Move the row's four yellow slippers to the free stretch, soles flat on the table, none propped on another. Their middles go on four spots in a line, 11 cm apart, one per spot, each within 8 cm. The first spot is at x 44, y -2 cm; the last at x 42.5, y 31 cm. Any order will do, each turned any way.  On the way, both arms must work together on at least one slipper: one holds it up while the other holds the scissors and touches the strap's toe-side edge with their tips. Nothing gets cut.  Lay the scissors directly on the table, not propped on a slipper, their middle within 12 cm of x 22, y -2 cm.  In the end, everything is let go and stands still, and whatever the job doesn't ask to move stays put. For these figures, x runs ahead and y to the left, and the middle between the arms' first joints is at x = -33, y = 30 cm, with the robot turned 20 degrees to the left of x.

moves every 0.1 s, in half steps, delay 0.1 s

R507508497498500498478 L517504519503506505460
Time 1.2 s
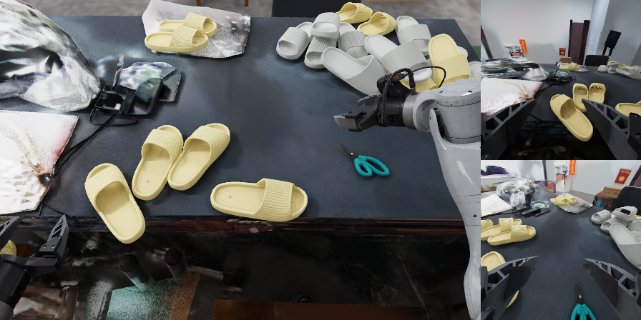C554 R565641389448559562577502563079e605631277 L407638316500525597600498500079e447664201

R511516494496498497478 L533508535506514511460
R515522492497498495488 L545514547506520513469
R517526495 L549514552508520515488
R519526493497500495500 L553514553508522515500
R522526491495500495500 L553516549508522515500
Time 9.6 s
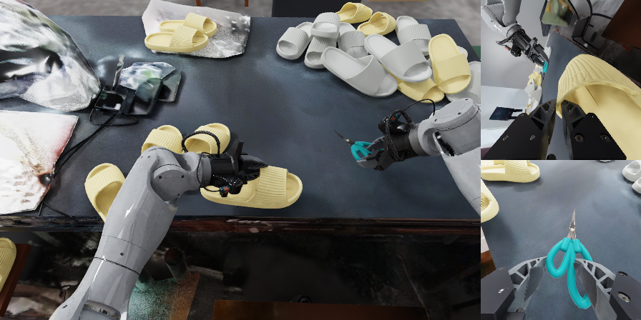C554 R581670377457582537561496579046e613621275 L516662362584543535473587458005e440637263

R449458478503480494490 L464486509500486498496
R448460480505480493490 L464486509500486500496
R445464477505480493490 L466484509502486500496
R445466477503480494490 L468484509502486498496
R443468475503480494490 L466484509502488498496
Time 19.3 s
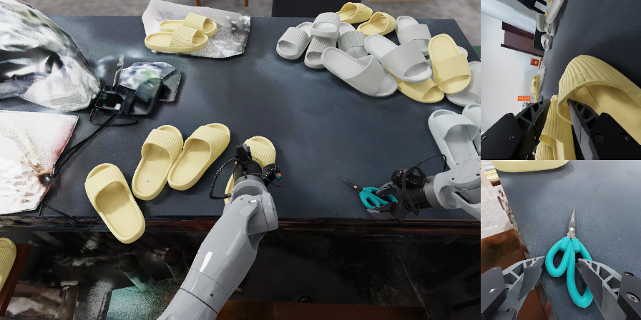C554 R590691353452582531554501584056e625599264 L503675386497537593525590465029e467649255

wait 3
R509472495 L500492484
R516442488 L501484470
R515452494 L504490474
R492456499501510504500 L498488475
R472446500500520510500 L489486468498500498500
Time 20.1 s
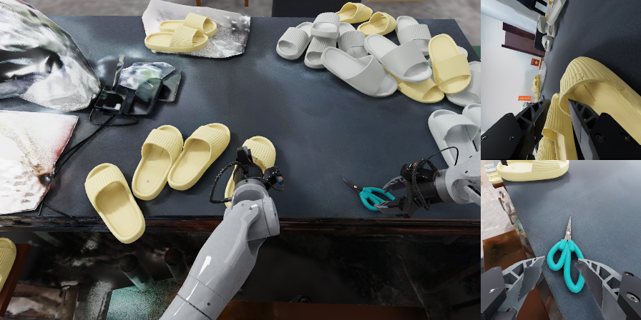C554 R591683352451581532556501583056e626593262 L503673381497537593525590465029e464651253

R461448502498526512478 L481482469499500494505
R450460506498530516478 L476480472501500494505
R442468507497528518488 L460484486499498494500
R440470507497528518500 L450486498499498492500
R438474509499530518500 L445486504500496490500e486510484
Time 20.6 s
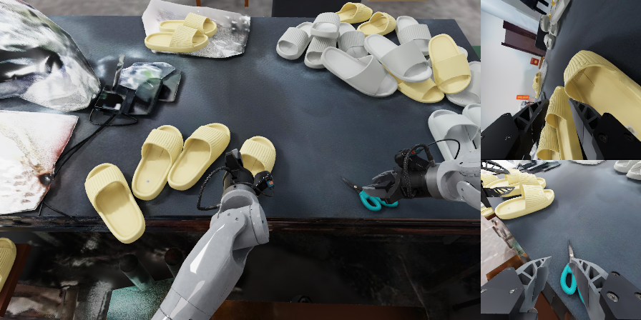C554 R579671355451575545575511565035e627586259 L496669376498537593529589465033e457654248

R436478506497530518500 L445492504498496490500e491510482
R434482506497530518500 L445496502498496490500
R430484507499530518500 L443496503499496492500
R426492507497528518500 L445498504499498492500
R426496509497528518500 L445498504498498490500
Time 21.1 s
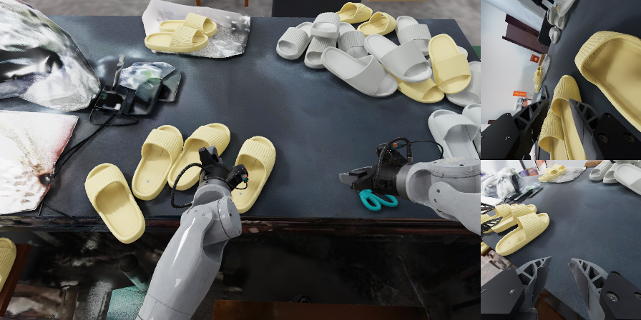C554 R564666359455568558588524540035e627588259 L483666377498538592537586465033e452656245

R424496510499528520500 L443498503498496490500
R422496508499528520500 L443498503499496492500
R424498508499528518500 L443502503499498492500
R424498510499526518500 L443502503499498492500
R422498510499526520500 L441500503499496492500
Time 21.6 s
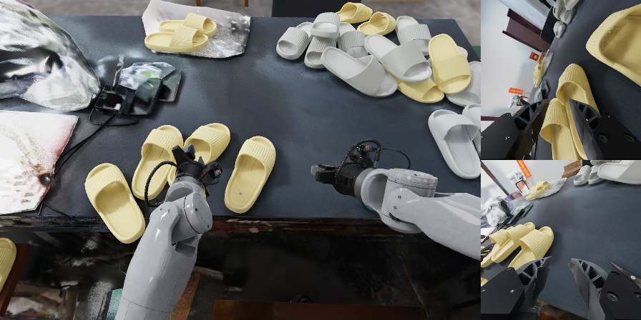C554 R547666363464562570591538514035e624600266 L470666378500539592544583465033e447656243

R424496510499528520500 L443502503498496490500
R422498508497528520500 L443502503498496490500
R422498510497528520500 L441502503499496492500
R421496512499528520500e438588537 L443500503499498492500
R425496513499528520500e430586534 L441500503497498491500
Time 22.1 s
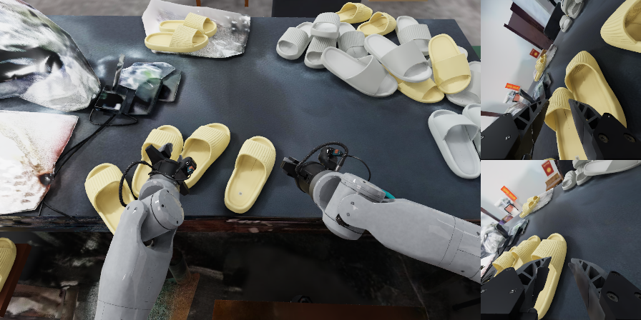C554 R530665367475557578584553489035e614618276 L456666379501540592551578465033e443655242

R426500509497528520500 L441498505497496491500
R427500511497530520500 L441498505499496492500
R453500505498516512500 L463498502
R457500503498512510500 L465500501499498496500
R462500508498520510500 L469500503499498494500
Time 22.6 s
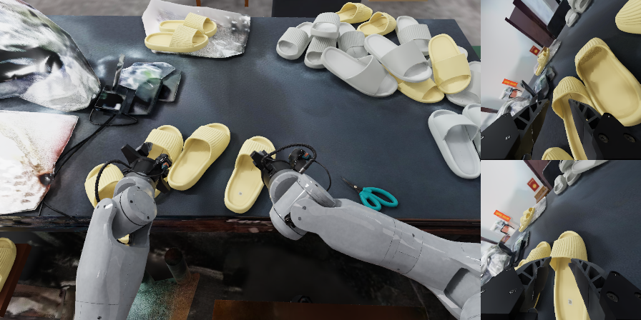C554 R515664370485555582571564470035e597633283 L445667379502541591557575465033e439654242

R451500504498516512500 L461498504
R471500502499508506500 L478498501
R479502503499508504500 L480500501501500496500
R479502503499510506500 L482500501
R476502500499508506500 L478500501498498498500
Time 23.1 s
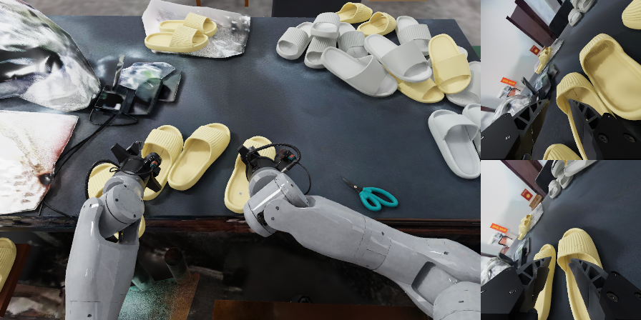C554 R508664371491555583562568462035e587638287 L439667380502541591559573466033e437653242

R482500501499508504500 L484498500
R484502501499506504500 L486498500500498498500
R484500501499504504500 L486500500501498496500
R486502502500506502500 L488500502
R486502502500506502500 L486500502
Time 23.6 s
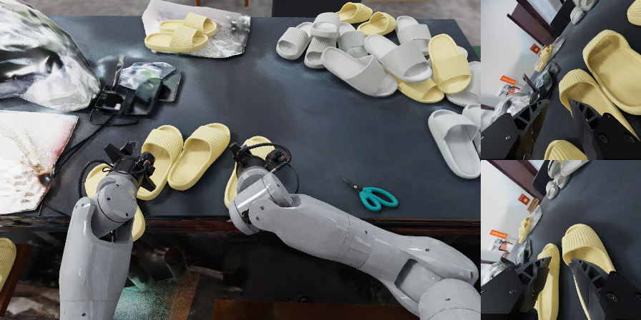C554 R504664372494555584557570458035e581639289 L436667380502541591561572466033e436653242

R488502498 L488498500
R496502499 L492498499
hold
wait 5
R498516510 L500514512
R498532524 L500528526
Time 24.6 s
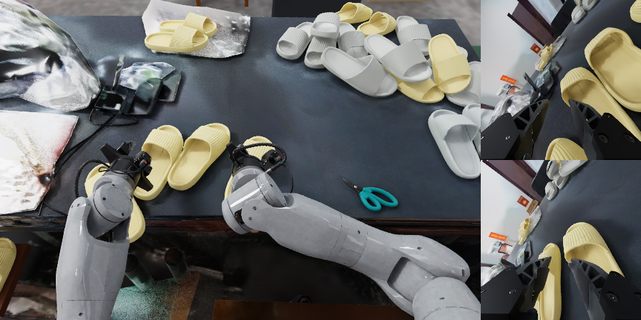C554 R502664373495554584556571457035e578640289 L434667381502541591561572466033e436652243

R499544530 L501534535
R501544533 L500534538498502500500
R501538535 L500528538
R500530536 L500522538
R501524533 L504518537
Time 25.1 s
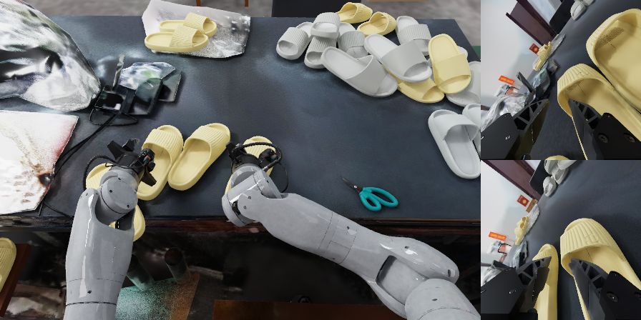C554 R501673381495555584556571457035e575641289 L433674389503541591561571466033e439648250

R501518531 L503516533
R501510518498502500465 L501510518500500500467
R501502506500502502465 L499504506500500500467
R500498502500500502480 L500500500500498500481
R502500500500500500493 L502500500500498500494
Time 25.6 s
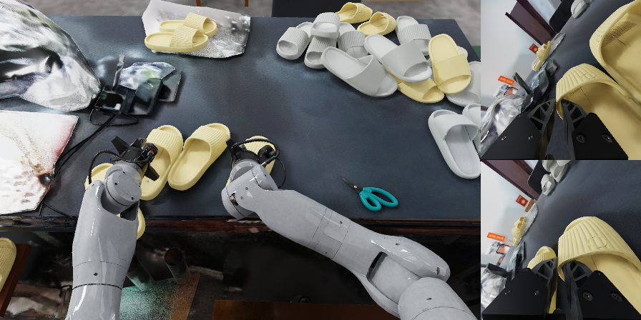C554 R501676386496555583555571456008e572642290 L434677394503541591562571466007e441644256

R502498500500500500493 L502500500500500500494
R502498500500500500493 L502500500500500502495
R502478500 L500482500
R502460500 L500462500
R499440504 L500442502
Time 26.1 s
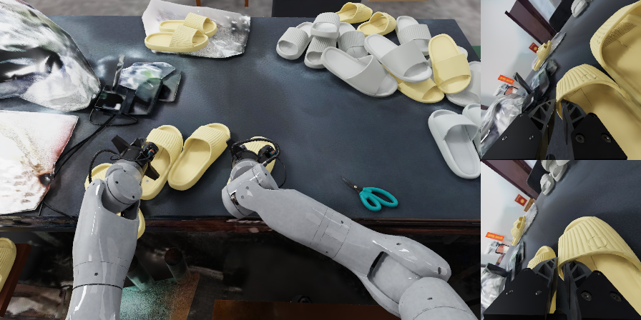C554 R501675385496556583555570455007e572641290 L434675394502542591562571466006e441644256

R499432504 L500434502
R499454506 L499454504
R499480506e496502499 L499480504
Re495506495 L498496500
hold
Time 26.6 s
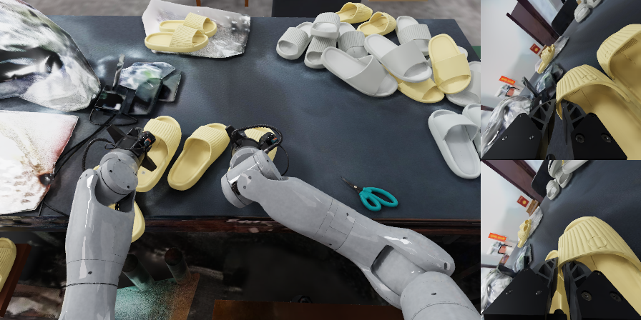C554 R501665386496555584555571456007e573639292 L434666395503541591561571466006e439644256

hold
hold
hold
R523500508 L512488498
R548500516 L527476496
R569500523 L543470497500502498495
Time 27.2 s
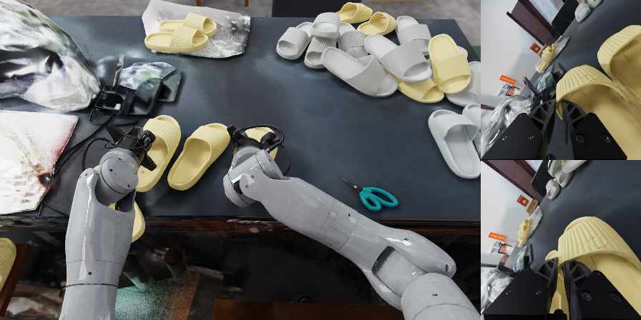C554 R504665387495555583555571456007e574639291 L435664394502542591562571466006e439644256

R571500523 L549474496
R573500524 L552480494
R573500524 L556484492
R573500524502502502494 L560490491
R574500522e536500479 L562494491
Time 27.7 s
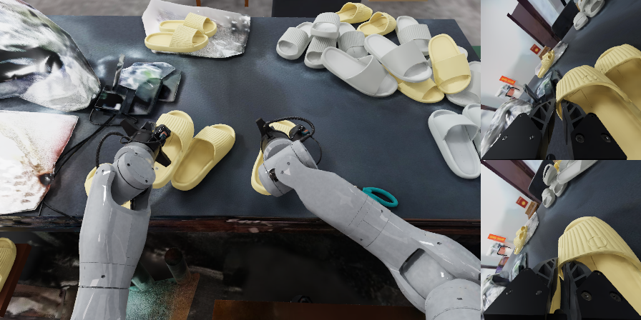C554 R521665393495555584555571457007e585637289 L446658393502542591562571466006e443646255

R574502522 L562500491
R574502522 L562502491500504498495
R575502524 L560502491
R577502524 L558502493
R575502524 L560502491
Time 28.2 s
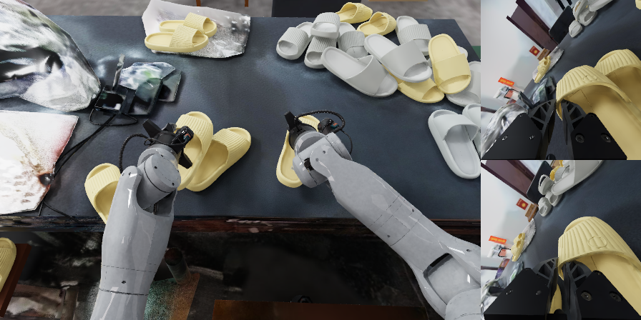C554 R538665398494554584554572457007e594635285 L460657391503541591562570466006e448648254

R577502524 L560504491
R575502524502502500494 L560504491
R577502524 L562504491
R576502522 L562504491
R577500524 L562504489
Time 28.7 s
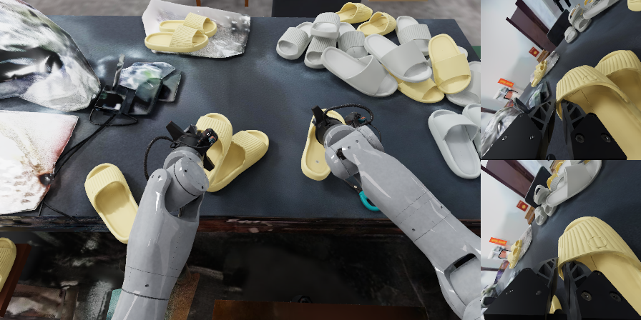C554 R555666404494554584554573458007e600632282 L473657389503541591562570466006e454650254

R577500524e511496492 L560504489
R577500524e509498493 L560504489498502498495
R575500524502504502494 L560510491
R576502522 L558514491
R576502522 L554526490
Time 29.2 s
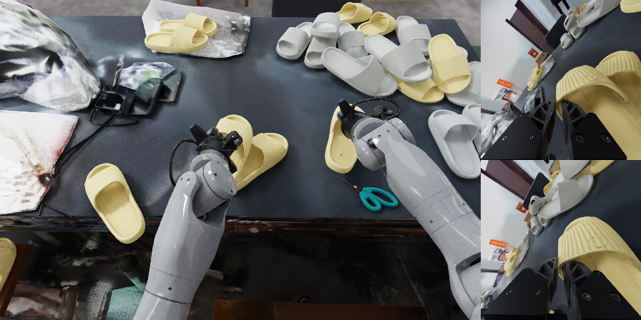C554 R573666410494553584554573458007e603630281 L487657387504541591563570466006e461650254

R575502524 L552536490498502500495
R575502526 L548548489
R575504524 L547558487
R548500516 L530550488494504499495
R541504512 L524552490494504499494
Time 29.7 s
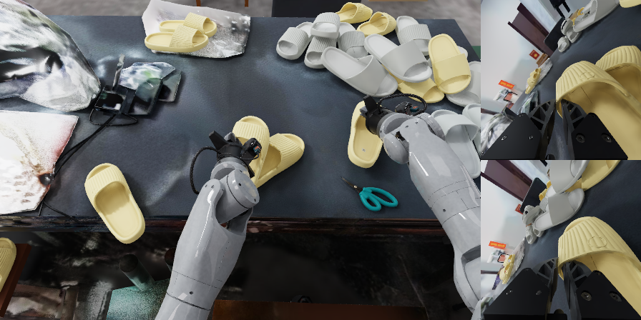C554 R590668416495553585553573457007e603628283 L497662386504539592563570467006e467651253

R538508514502500502494 L520552491
R543512513 L520554489494502499494
R525508508 L516544490494502499493e494502499
R512512504 L511540492494502499493e490500500
R504518503 L507540493
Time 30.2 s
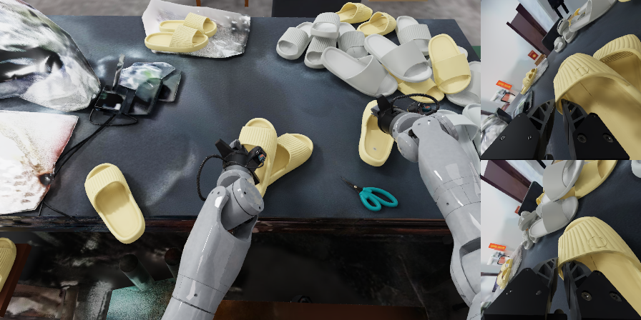C554 R598670418495553585552574457007e602626285 L500668386505539592564570467008e469652252

R504522503 L507540493
R504516503 L507540491494500501493
R504512503 L508542489492500501493
R504512503 L508544489492502499493
R504512503 L508546487492502499493
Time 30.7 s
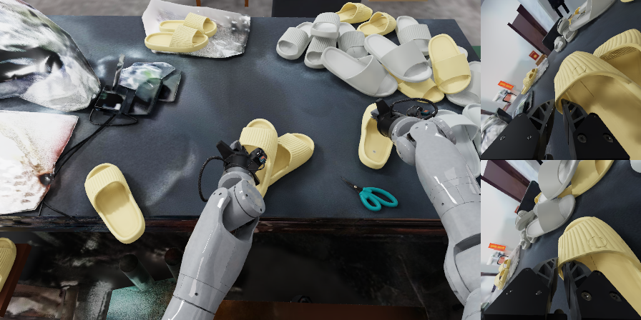C554 R599674419495553585552574457007e600627286 L500669386505538593563571468008e468652252

R504512501 L508548487492502499492
R502508500 L508548485490502500492e490502498
R500504500500500500524 L508546485490502500522e490502500
R498502500500498500524 L506540487491502503522
R500502500500498500517 L504530490494500501514
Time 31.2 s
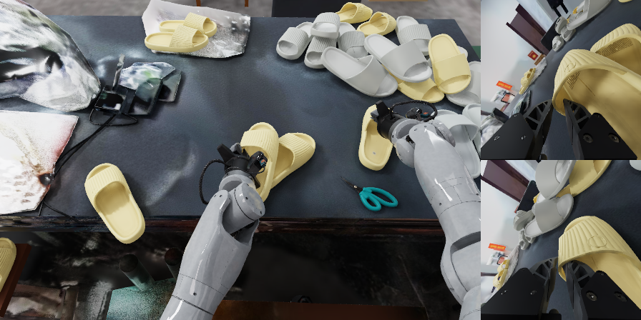C554 R600676419494552585552574458020e599627287 L501673386506539592563570466021e467652252

L503514494
L505510497
L505510497
L503508496
L503508496
L503508496
L503508496
L503508496
L503508496
L503508496
L503508496
L503508496
R501486480 L501498478
R502472460 L500488460
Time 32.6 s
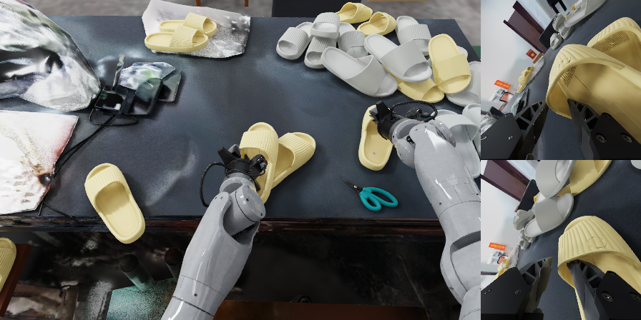C554 R600676418494553585552574458029e600627286 L501675384505541591563570465030e467652251

R500464447 L497478451
R489466444 L491470452
R461474453498498498505 L476468458
R444482467498496498505 L465470464
R431484473 L454472471
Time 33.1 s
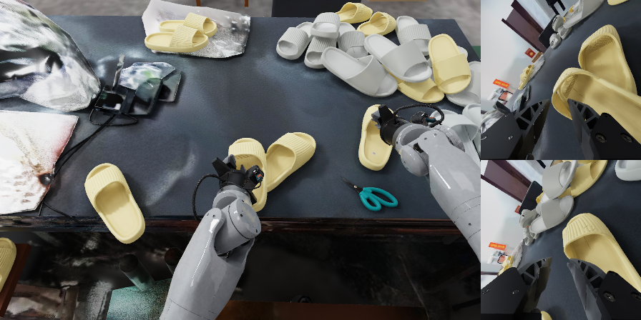C554 R595669407494553585553574457032e611626275 L497671373506542591563569464030e460658243

R435486474 L450474472
R433488473500496498500 L445474473
R433488473 L447474474
R433490473 L447474476e476508470
R431494473500496500500e491518495 L445476475e479508468
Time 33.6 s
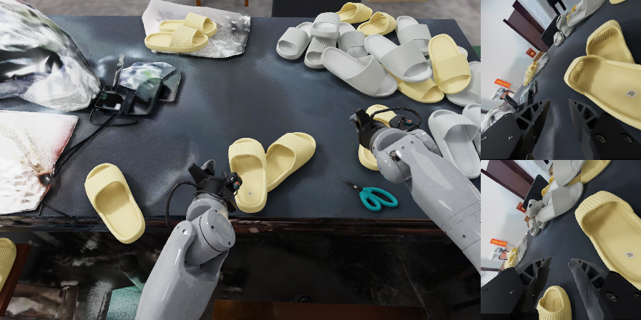C554 R578665401493553584554573458034e612627273 L485666365506542591562569464030e450660236

R428498471e488522496 L443476473
R429498473500496500500 L443476475
R429498473 L445474475
R429500473 L445474473
R427498475500496500500 L445474473
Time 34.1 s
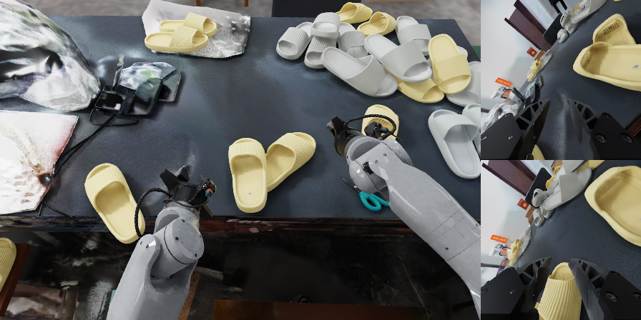C554 R561665394492553584556572459034e609631273 L471662358506542591563569464030e442660229

R427498475 L445476475e483502469
R427496473500496502500 L445476475e485502469
R427496473 L443476473
R429496475500496500500 L443476473
R427498475 L445476475
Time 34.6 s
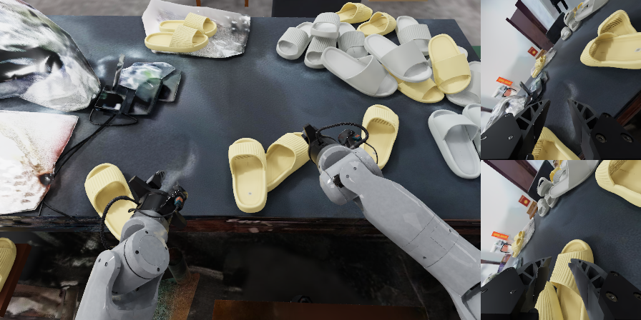C554 R544665388490554584557572460034e604635275 L458657351506542591563569464030e436660221

R427496473500496500500 L443476475
R427496473 L443476473
R427496473500496502500e460528508 L443476473
R427496473e458528508 L445476473
R427496473498496502500 L443476473
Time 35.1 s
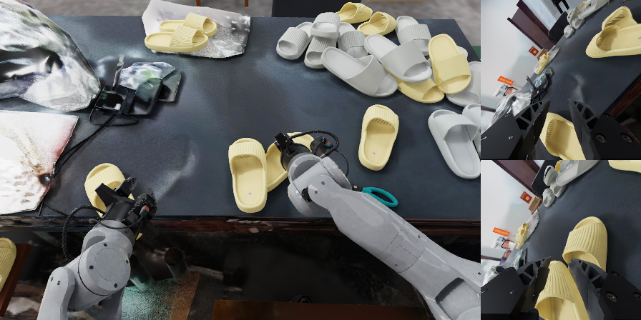C554 R527665381488554583559571462034e596640278 L445653344506542591563569464030e429658214

R429496473 L443476473
R433492475500496500500 L447478476
R443494479 L454480481
R456494483 L464484484
R475498490 L479488491
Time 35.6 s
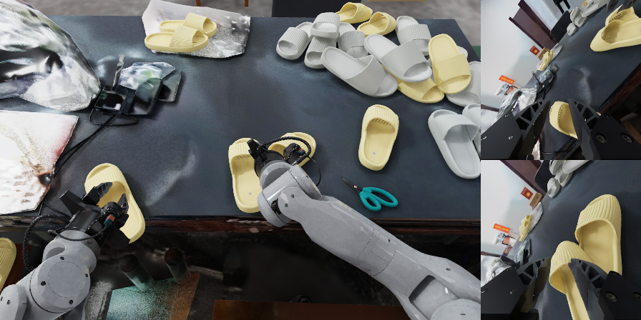C554 R512664375487555582560571463034e587644281 L433649338506542591563569464030e424655207

R479498493 L483490493
R479496493 L483488493
R477498490500498500500 L481488493
R483500493 L485490494
R487500494 L489492494
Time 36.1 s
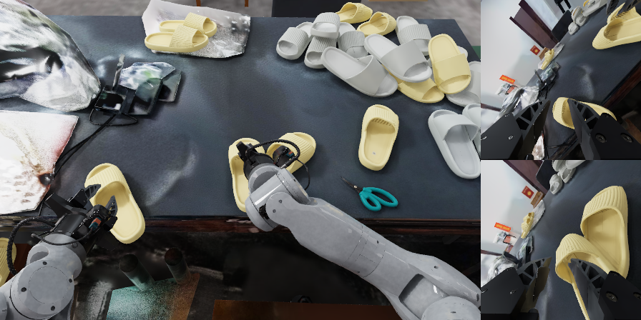C554 R506664373486555582560571463034e583645282 L428647336506542591563569464030e423654205

R489500494 L489492494
R489500494 L489490494
R488500496 L488490496
R490500496 L490492496
R496500497 L494494499
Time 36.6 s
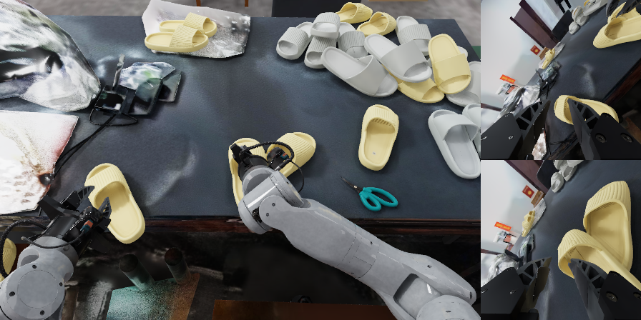C554 R503664372486555582560571464034e581645283 L426646335506542591563569464030e422654204

L498494500
L500494502
L500494502
L500494502
L500496500
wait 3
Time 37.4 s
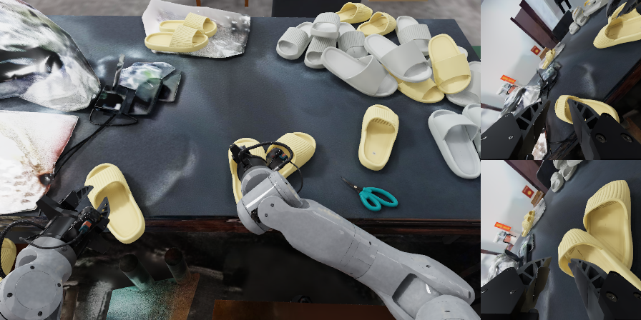C554 R502664372486555582560571463034e581645282 L426646334505541591563569465030e422654204

hold
R499502494504488499500
R500504486509478495500
R504520490509476493500
R499532496509474495500
R496546514505486497500
R497554532
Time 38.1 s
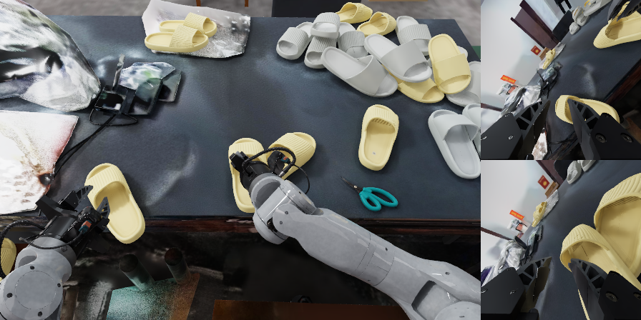C554 R501667371471548583567572481034e588644279 L426646334505541591563569465030e422654204

R488542537
R488530539
R488522537
R489520533
R491512519498498500466
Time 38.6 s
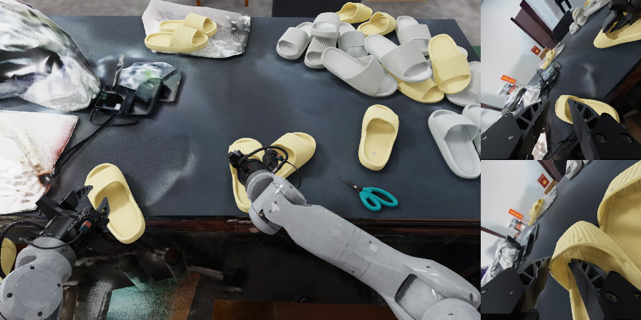C554 R498675380472549583568571481034e583646281 L426646334505541591563569465030e422654204

R497506506498500500466
R504508501498502498480
R509514497496502497494
R507514497496500497495
R506514499496500497495
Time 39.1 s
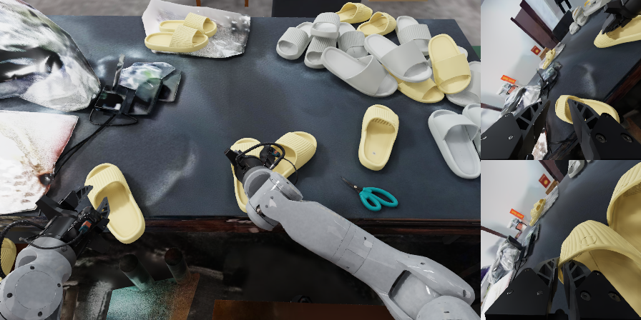C554 R497675381471548583568572482006e581646282 L426646334505541591563569465030e422654204

R506494499
R506474499
R506452501
R501434504e501494506
R501454504e498500502
